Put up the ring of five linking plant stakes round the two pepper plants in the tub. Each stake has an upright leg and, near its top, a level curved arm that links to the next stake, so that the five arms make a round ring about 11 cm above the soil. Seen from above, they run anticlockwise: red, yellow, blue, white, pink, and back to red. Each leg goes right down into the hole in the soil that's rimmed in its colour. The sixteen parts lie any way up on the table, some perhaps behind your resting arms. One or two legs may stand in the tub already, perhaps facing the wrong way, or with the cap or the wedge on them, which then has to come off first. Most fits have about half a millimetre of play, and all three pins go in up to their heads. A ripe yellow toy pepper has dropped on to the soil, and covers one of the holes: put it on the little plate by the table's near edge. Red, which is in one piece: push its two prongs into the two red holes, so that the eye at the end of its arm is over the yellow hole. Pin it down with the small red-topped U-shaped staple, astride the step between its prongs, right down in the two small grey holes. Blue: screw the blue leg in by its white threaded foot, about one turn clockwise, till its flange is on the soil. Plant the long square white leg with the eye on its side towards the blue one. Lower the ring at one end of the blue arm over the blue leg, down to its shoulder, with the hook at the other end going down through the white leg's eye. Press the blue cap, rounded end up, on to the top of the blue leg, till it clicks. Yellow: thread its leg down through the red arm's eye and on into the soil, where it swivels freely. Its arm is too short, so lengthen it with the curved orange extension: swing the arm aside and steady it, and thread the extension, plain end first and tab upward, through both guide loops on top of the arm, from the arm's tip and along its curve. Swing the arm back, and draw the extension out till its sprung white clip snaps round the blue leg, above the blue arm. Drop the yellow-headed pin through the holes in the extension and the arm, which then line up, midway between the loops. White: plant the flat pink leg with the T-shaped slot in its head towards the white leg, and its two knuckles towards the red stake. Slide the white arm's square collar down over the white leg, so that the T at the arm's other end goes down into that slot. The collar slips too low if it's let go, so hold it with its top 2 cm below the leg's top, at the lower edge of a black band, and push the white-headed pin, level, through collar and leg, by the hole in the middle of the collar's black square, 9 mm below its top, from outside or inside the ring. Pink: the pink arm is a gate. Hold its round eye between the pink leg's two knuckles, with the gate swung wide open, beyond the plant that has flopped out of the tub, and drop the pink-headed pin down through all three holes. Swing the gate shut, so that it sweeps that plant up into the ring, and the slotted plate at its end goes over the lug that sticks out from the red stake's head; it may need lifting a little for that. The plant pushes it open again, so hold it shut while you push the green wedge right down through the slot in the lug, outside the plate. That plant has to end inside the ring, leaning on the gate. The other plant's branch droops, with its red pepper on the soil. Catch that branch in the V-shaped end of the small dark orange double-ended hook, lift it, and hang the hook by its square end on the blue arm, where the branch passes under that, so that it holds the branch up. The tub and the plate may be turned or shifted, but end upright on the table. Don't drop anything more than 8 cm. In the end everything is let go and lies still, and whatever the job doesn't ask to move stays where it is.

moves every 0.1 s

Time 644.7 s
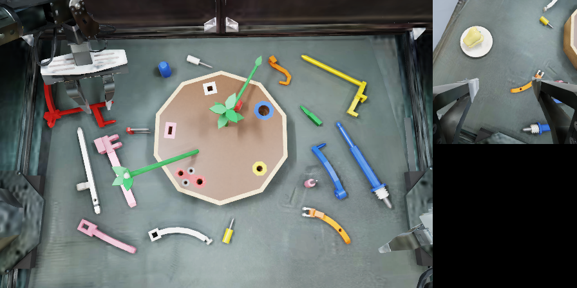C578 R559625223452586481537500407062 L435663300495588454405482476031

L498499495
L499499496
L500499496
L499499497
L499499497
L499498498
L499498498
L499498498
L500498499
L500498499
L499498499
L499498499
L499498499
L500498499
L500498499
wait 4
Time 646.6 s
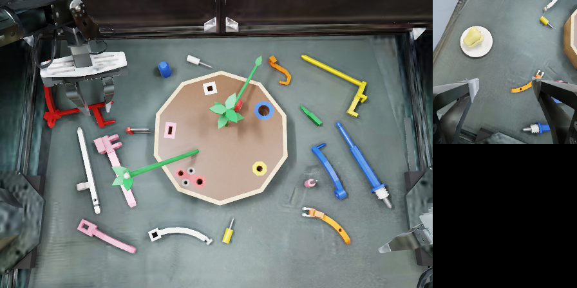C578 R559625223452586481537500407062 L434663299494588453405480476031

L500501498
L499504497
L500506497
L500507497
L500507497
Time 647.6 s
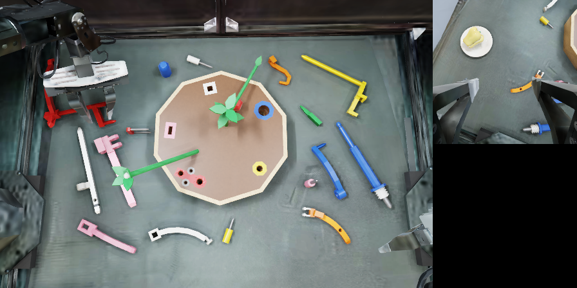C578 R559625223452586481537500407062 L434667296495588454405481475031

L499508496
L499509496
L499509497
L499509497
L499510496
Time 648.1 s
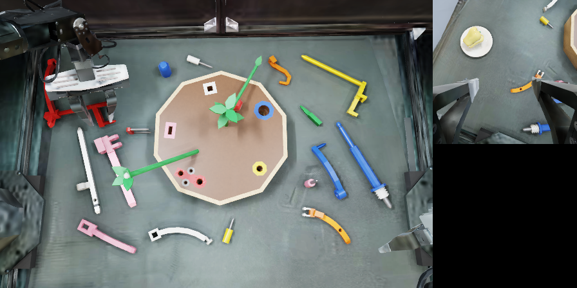C578 R559625223452586481537500407062 L434669295495589454405481474031

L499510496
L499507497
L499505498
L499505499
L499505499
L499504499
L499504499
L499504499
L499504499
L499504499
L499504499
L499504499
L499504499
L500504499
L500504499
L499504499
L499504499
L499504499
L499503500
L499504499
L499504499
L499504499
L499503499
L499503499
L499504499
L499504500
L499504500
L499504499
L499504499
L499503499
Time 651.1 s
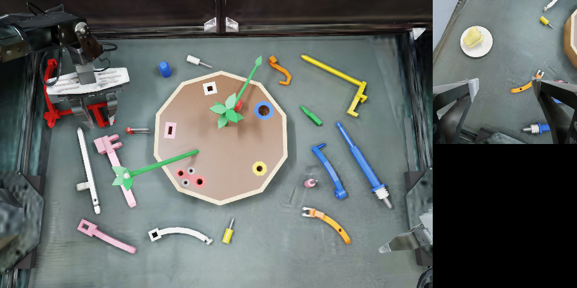C578 R559625223452586481537500407062 L434671294495588454405481475031

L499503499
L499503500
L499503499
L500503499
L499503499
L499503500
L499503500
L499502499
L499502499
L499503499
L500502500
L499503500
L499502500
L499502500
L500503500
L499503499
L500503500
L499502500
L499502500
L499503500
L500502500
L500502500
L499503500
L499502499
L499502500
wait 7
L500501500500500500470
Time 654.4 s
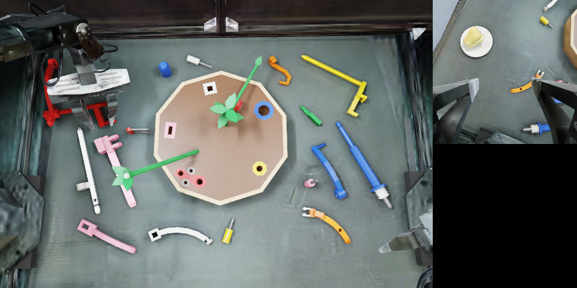C578 R559625223452586481537500407062 L434671294494588453405481475024

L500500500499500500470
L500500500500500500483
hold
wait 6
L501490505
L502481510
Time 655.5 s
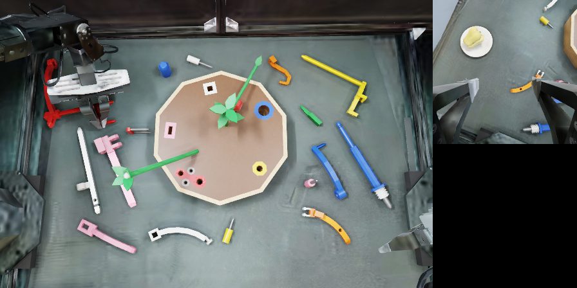C578 R559625223452586481537500407062 L434671293494587452405480476000

L499470511
L495462510
L486463510509500496500
L479468511515501494500
L473476511519502492530
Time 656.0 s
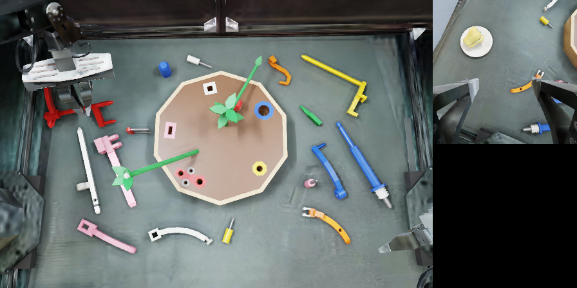C578 R559625223452586481537500407062 L429658296497592461404487477004

L468485510520502492530
L465492511520502492522
L463495512521502492505
L464499512521501492500
L465502512521502492500
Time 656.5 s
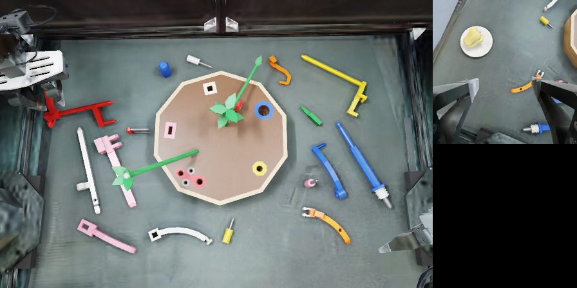C578 R559625223452586481537500407062 L414655300508599491402506480030

L469507512519502493500
L474509511517501494500
L482509508513501495500
L489510507508500497500
L494512506504500498500
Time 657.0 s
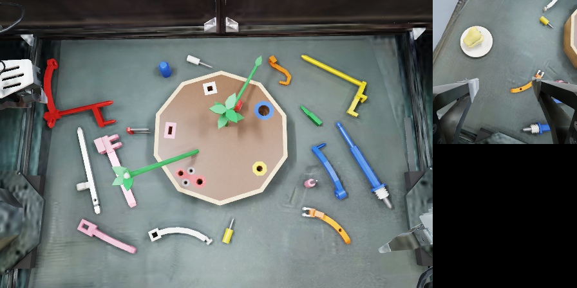C578 R559625223452586481537500407062 L405658303516598512403517485030

L496512505
L496512504
L496512504501499500500
L496511504
L497511504501500500500
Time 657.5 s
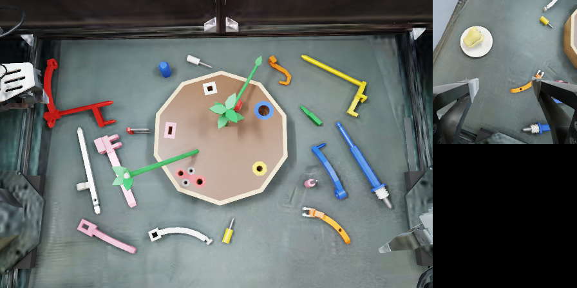C578 R559625223452586481537500407062 L404662304517598514403519485030

L496510503
L497508502
L498505502
L499503502
L499503501
L499503502
L499503501
L499503501
L499503502
L499503501
L499503502
L498503502
L499503502
L499503502
L499503502
L499503502
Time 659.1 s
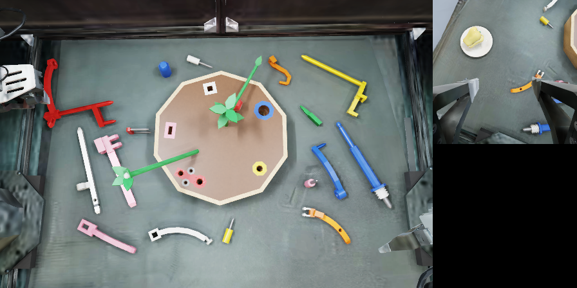C578 R559625223452586481537500407062 L404663305517597515403519485030

L499503502
L499502501
L499501502
L499501502
L499501501
L499501502
L499501502
L499501502
L499501502
L499501502
L500504503
L500507503
L500507504
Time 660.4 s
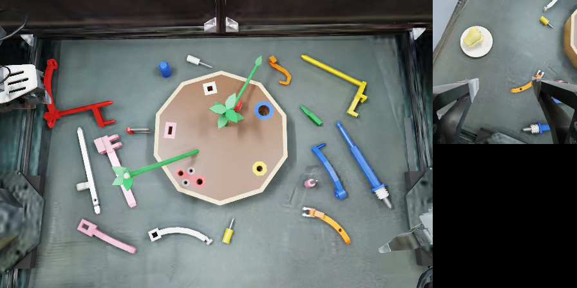C578 R559625223452586481537500407062 L404664305517598515403519485030

L500509503
L500509504
L501509503
L501509503
L501509502
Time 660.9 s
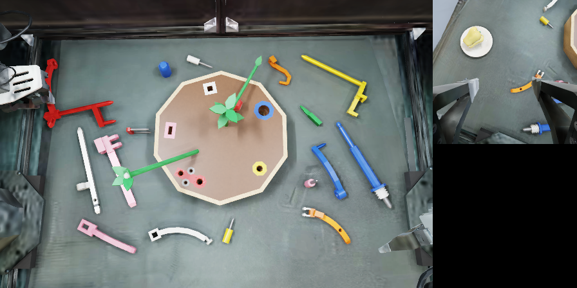C578 R559625223452586481537500407062 L404668306516598515403519485030

L501509502500501500500
L501508502
L501508502
L501507502
L501508500
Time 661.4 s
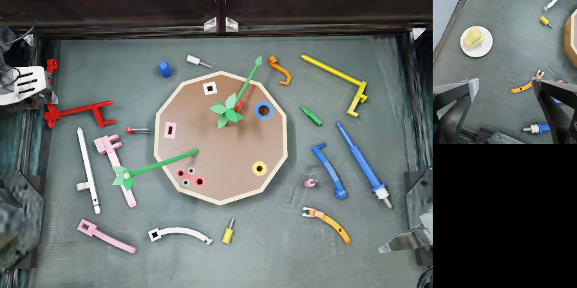C578 R559625223452586481537500407062 L405670307517597515403519485030

L501507501
L501507500
L501507500
L502508500
L502506500
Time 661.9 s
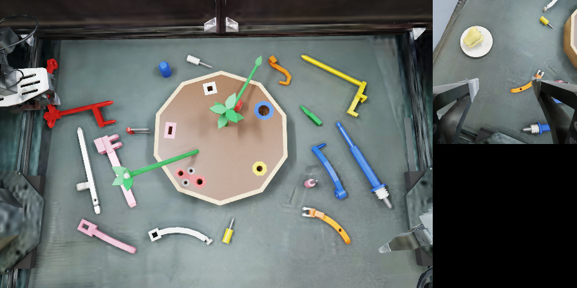C578 R559625223452586481537500407062 L405673307517597515403519485030

L502503500
L501502500
L501502500
L501502500
L501502500
L501502500
L501502500
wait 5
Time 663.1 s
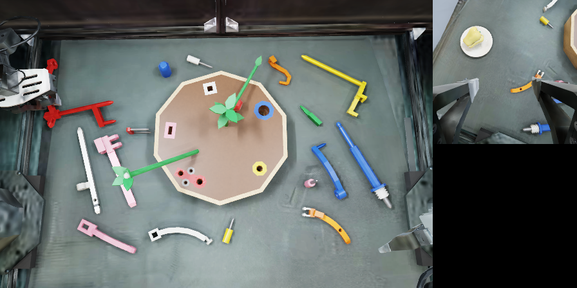C578 R559625223452586481537500407062 L405673307516598515403519485030

L501500500500500499470
L501499500500501500470
L500499500500500500483
L500500500500499500492
L500500500500500500492
L500500500500500500492
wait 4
L499491500
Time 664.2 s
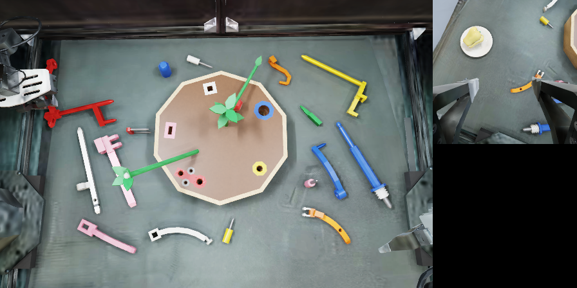C578 R559625223452586481537500407062 L405673307517598514403519486010

L499483499
L499475500
L499472502
L497468496
L494464489
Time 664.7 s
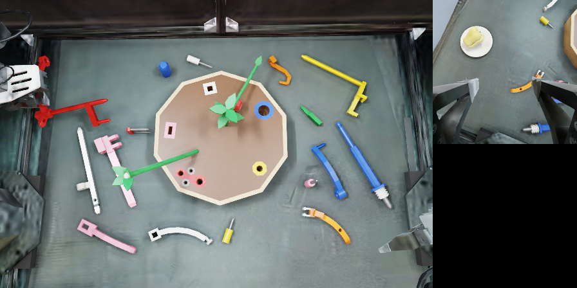C578 R559625223452586481537500407062 L404664304517598513403519487010

L494453488503501502492
L494444490505503505492
L495437494508506508492
L497435496509508510492
L497433499509508511492
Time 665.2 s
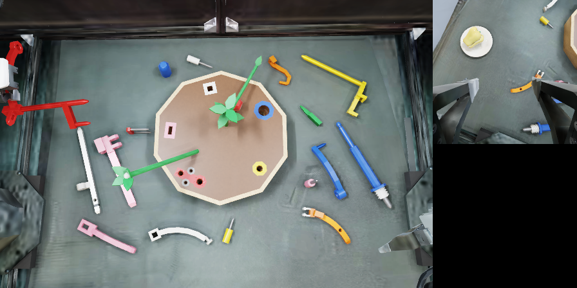C578 R559625223452586481537500407062 L403641300509598519401510495010

L497432500509507511492
L498432501510507511492
L499432502510507511492
L505432500510508512492
L509433499511507512492
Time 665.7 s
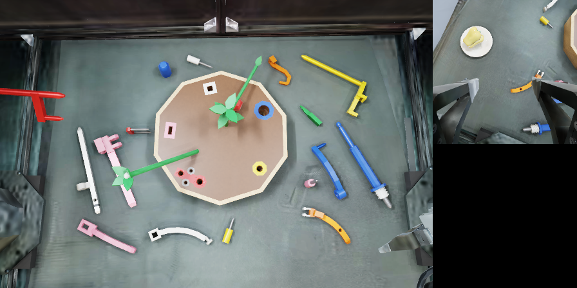C578 R559625223452586481537500407062 L403613299495595531401492509010

L518437494512509514492
L524441492512509515492
L533448488512510515492
L538453485513509515492
L539465485512508514492
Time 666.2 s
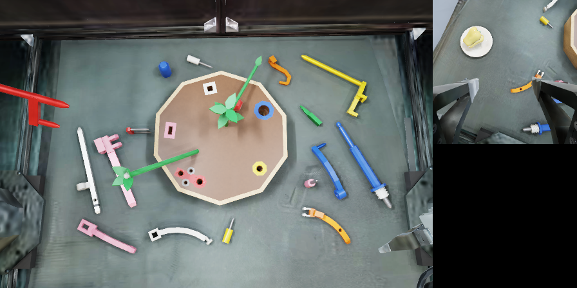C578 R559625223452586481537500407062 L417591294481586548408467522010

L537473486511507511492
L533478488509505510492
L533482487509504508492
L535485486509504508492
L536487486508504507492
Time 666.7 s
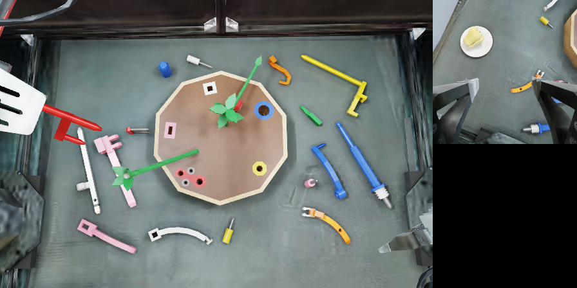C578 R559625223452586481537500407062 L433584287474576560418450528010

L536489486508503507492
L536491486508503506492
L536492485508503506492
L536493485507504506492
L536494485507504506492
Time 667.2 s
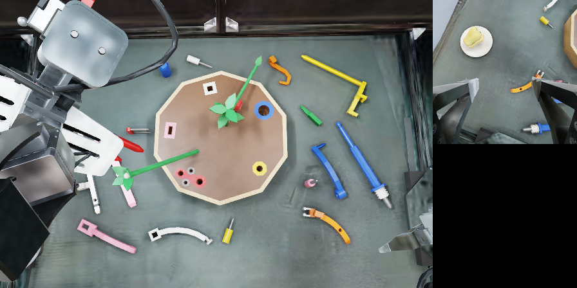C578 R559625223452586481537500407062 L450583280471566569427438529010

L536495485507504506492
L535495485508504506492
L535496485508504506492
L535497485508504506492
L535499485509505506492
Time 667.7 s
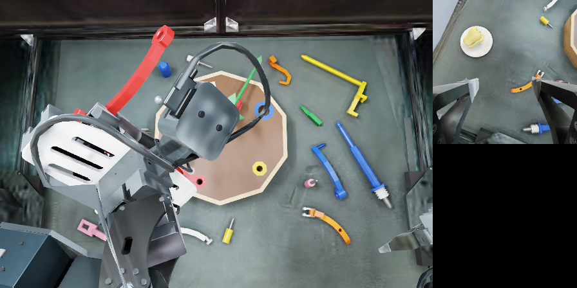C578 R559625223452586481537500407062 L468585274469555577440426529010

L534499486509505506492
L533499486509506507492
L532502486510506508492
L531505486510506508492
L525503488509505506492
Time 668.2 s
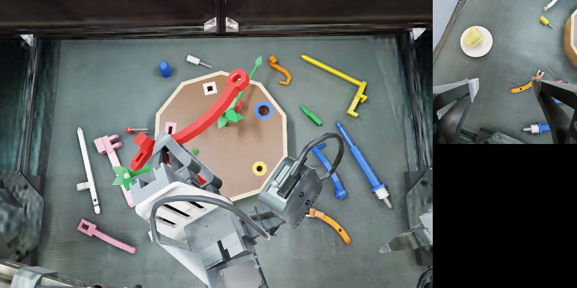C578 R559625223452586481537500407062 L484590267471540587457413526010

L522507490510506506492
L522511491511508508492
L515506494508506505492
L510513496509507507492
L507520498510508509492
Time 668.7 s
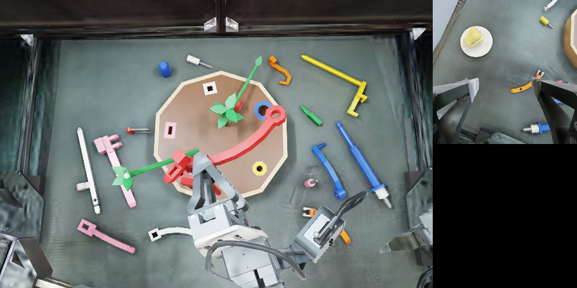C578 R559625223452586481537500407062 L493599263476526594474405519010

L504515499508506507492
L501517499508506506492
L498522502510506507492
L497519502509506506492
L497518502509507506492
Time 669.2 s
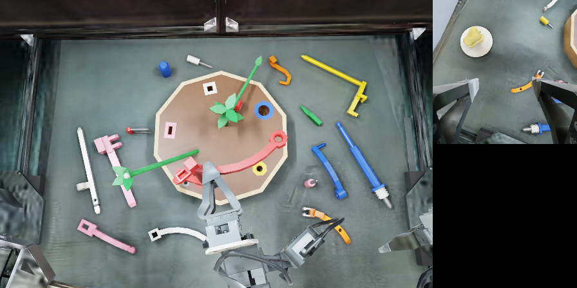C578 R559625223452586481537500407062 L494612263484512598491401511010

L497517501509507506492
L498516501508506505492
L498507501506504502492
L498504501504503500492
L498503501503502498492
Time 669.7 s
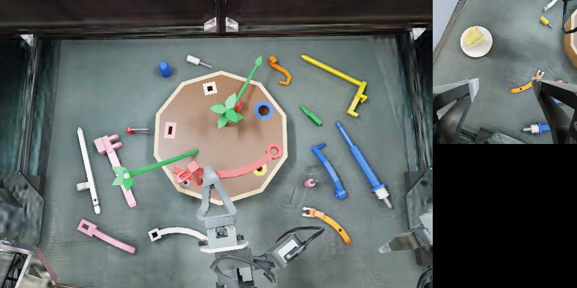C578 R559625223452586481537500407062 L494621263490504599501400504010

L498503501503501498492
L499502501502500498492
L499499500502500497492
L498498500502500497492
L498499501502501497492
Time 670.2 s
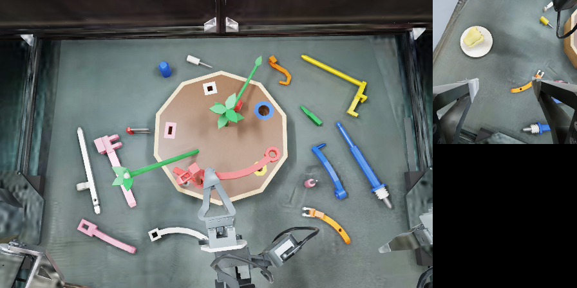C578 R559625223452586481537500407062 L494626263491502600503400502010

L499500500502501498492
L498497501502500498492
L498494500502500497492
L498492500501500496492
L499490500501500496492
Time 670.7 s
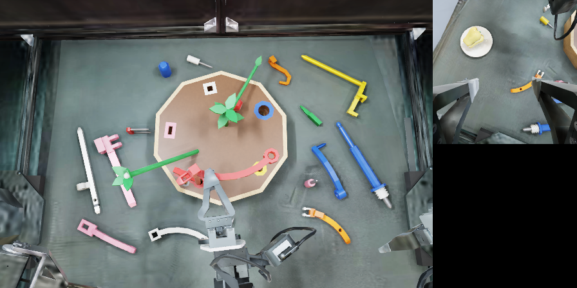C578 R559625223452586481537500407062 L494628263492501600504400502010

L499490500501500496492
L498490501501500496492
L499490500501500496492
L498490501501499496492
L498490500501500496492
L499490500501500496492
L498489501501499496492
L498489500501500496492
L498489500501500496492
L498489501501499496492
L498489501501499496492
L498489501501499496492
L499489501501499496492
L498489501501499496492
L499489500501500496492
L499489501501500496492
L498489500501500496492
L498489501501499496492
L499489501501499496492
L498489500501500496492
L499488500501500496492
L498489501501499496492
L499491501501500497492
L499494500501500498492
L499494500
L499493500
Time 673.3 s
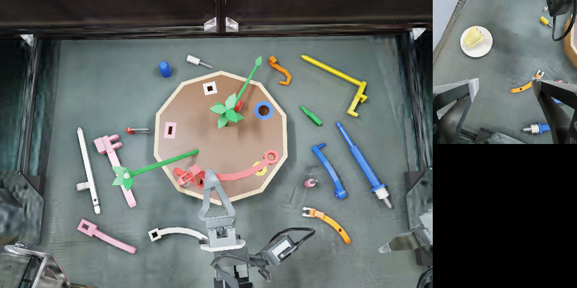C578 R559625223452586481537500407062 L494629263492501600505400502010

L499491500
L499491500
L499490500
L498491500
L498491500
L499490500500499497492
L498491500
L498491500
L499490500501500497492
L499490500501500497492
L498491500
L499491500
L499490500500499497492
L498491500501499497492
L499491500
L498491500
L498490500500499497492
L498491500
L498490500500499497492
L498491500
L498491500
L498491500
L499491500
L500492501
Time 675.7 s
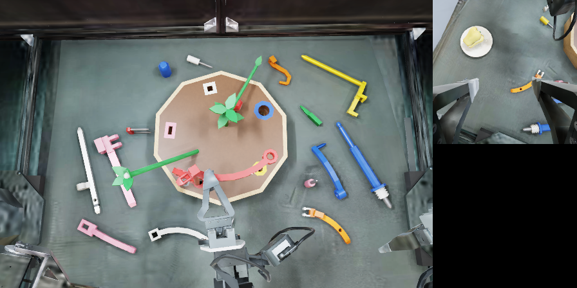C578 R559625223452586481537500407062 L493629263491501600505400502010

L501492501
L500491501501501497492
L500488501501500496492
L499488501501500496492
L500491501501500497492
L501493501501501497492
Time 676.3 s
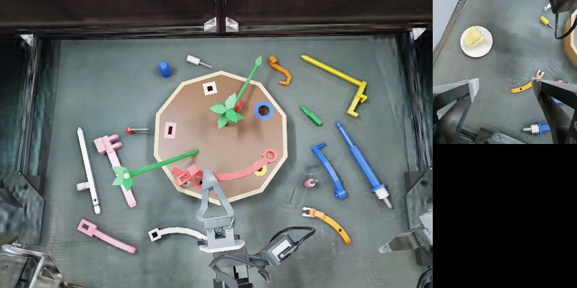C578 R559625223452586481537500407062 L493627263491501600504400501010

L501493501501501497492
L501493501501501497492
L501494501
L501494501
L501494501
L501494501
L500494501
L501494501
L500494501
L500494501
L500493501
L500494501
L501494501
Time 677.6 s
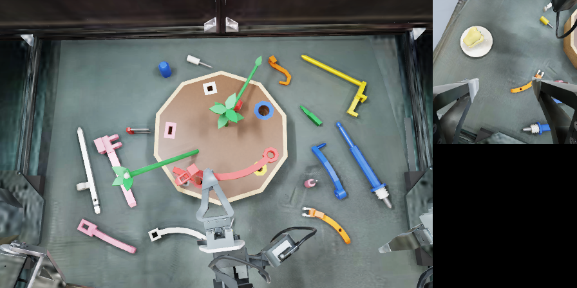C578 R559625223452586481537500407062 L493626263491501600502400501010

L500496501
L500497501
L500498501
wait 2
L500501501
L500503501500500499492
L500504501501500498492
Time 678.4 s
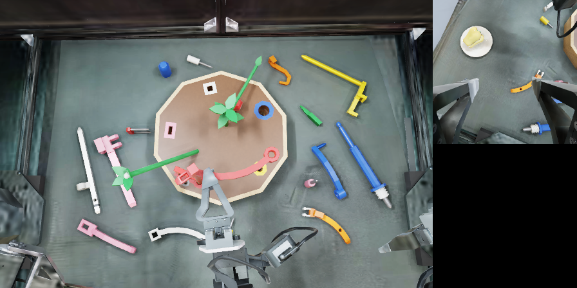C578 R559625223452586481537500407062 L493626263492501600500400501010

L499505500
L500505500
L500505500
L500505500
L500504499
L500504500
L500504500
L500504500
L500504500
L500504500
L501504500
L501504500
L501504500
L501503500
L500503500
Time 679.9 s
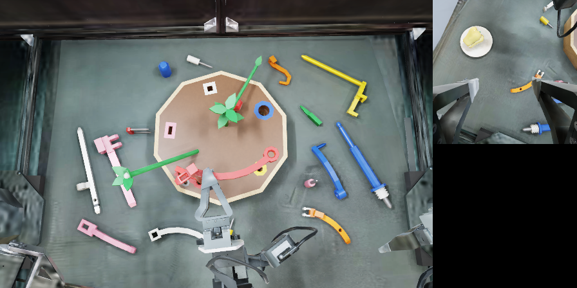C578 R559625223452586481537500407062 L493626263492500600498400500010

L500503500
L500503500
L500502500
L500502500
L500502500
L500502500
L500502500
L500502500
L500502500
hold
L500502500
hold
L500502500
L500502500
L500502500
L500502500
hold
L500502500
L500502500
L500502500
L500502500
L500503500
L500502500
hold
L500503500
L500504500
L500505500
L500505500
L500506501500499500492
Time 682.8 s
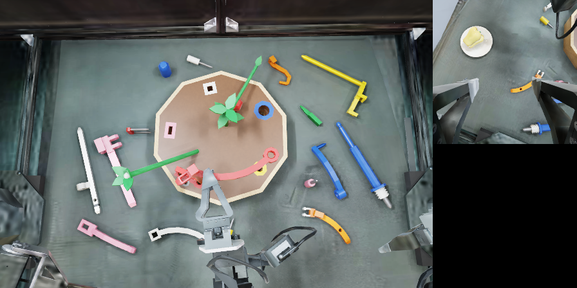C578 R559625223452586481537500407062 L493628263492500600499400500010

L499506501
L500506500
L500505500
L500506500
L500508500
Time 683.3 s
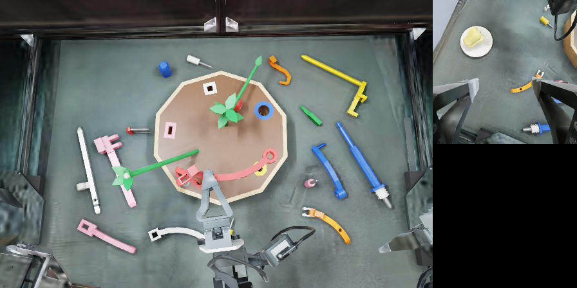C578 R559625223452586481537500407062 L493629263491499600499400499010

L500510500
L500511501
L501511501
L501511501
L501512500
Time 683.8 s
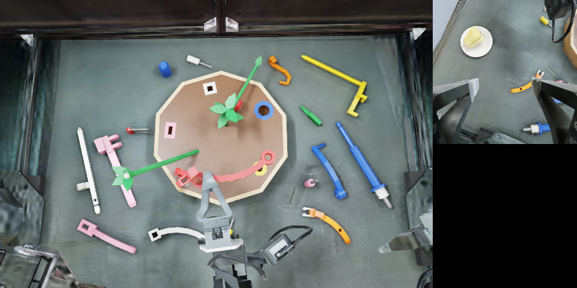C578 R559625223452586481537500407062 L493633263491499600499400499010

L501512501
L501512501
L501511501
L501511500
L501511501
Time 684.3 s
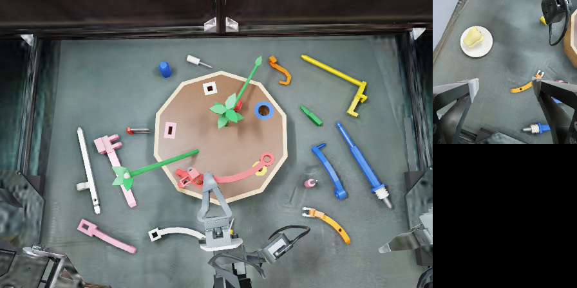C578 R559625223452586481537500407062 L493636263491499600499400499010

L501511501
L501511501
L500511501
L500512501
L500513501
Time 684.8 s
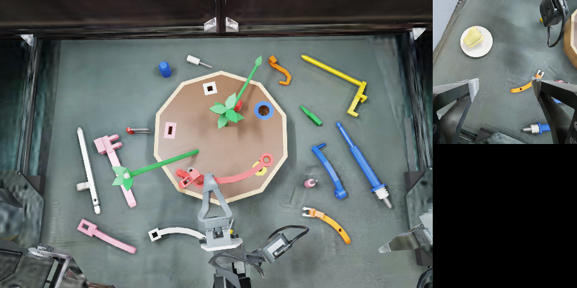C578 R559625223452586481537500407062 L493638263491498600499400498010

L500500500500500500492
L500500500
hold
L500502500
L500502501499500500514
L500502501499500500514
L500502501499500500511
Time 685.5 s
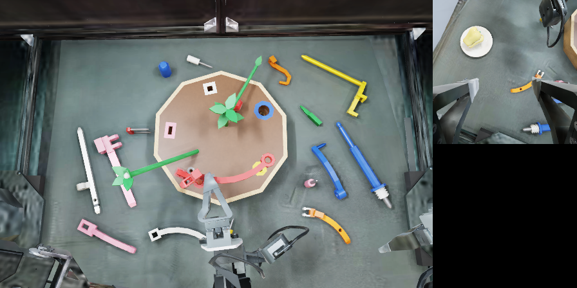C578 R559625223452586481537500407062 L493638263492499600499400498021

hold
hold
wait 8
L500499491
L501500482
L502500475
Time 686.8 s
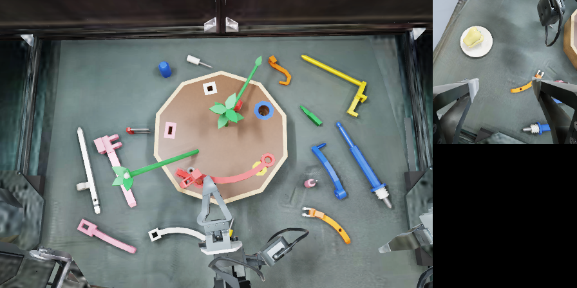C578 R559625223452586481537500407062 L493639261491499600499400499022

L504501471
L502489482498500496500
L501478495495499492500
L498469507491498486500
L497463515487497482500
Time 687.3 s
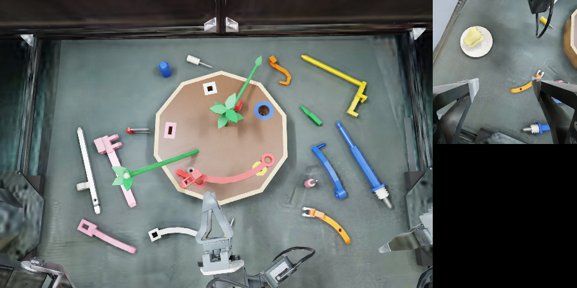C578 R559625223452586481537500407062 L493633256491506599490401505022

L495465520485496480500
L492469523485495481500
L491474522485495481500
L490475521485495481500
L489478519486495482500
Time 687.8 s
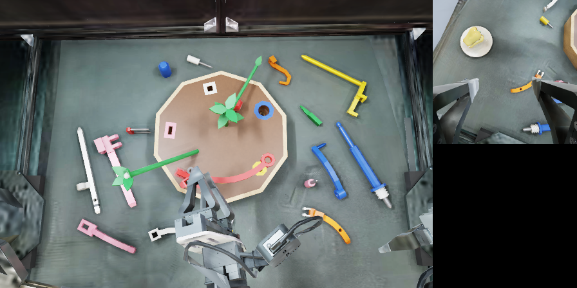C578 R559625223452586481537500407062 L490623263490530595461411524022

L489480518486495482500
L489481516486495481500
L489482516486495481500
L489483514487495482500
L489484514487495482500
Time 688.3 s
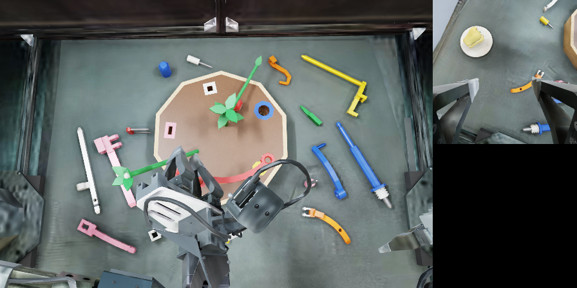C578 R559625223452586481537500407062 L485616269494551586436432536022

L489485512487494482500
L489486511487494482500
L489487510487494482500
L489488509487494482500
L489490509487494483507
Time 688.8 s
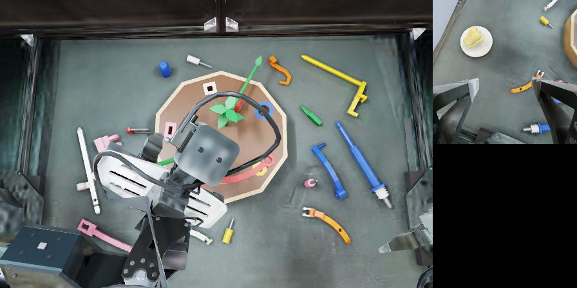C578 R559625223452586481537500407062 L480610272502567574417460539023

L489492509487493483507
L489494508487492483500
L490496508487492484500
L490499507487491484500
L491501507487491485500
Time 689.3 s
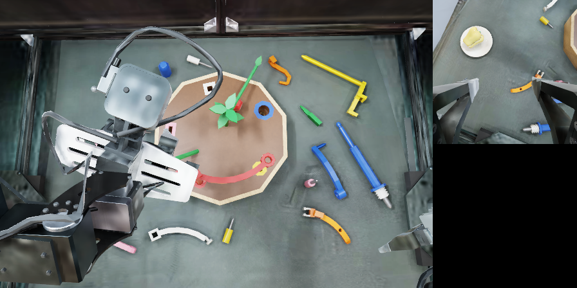C578 R559625223452586481537500407062 L475608275513578561405491531028

L491503507487490486500
L491504507487490486500
L491507507487489487500
L492510506487488487500
L493512506487487488500
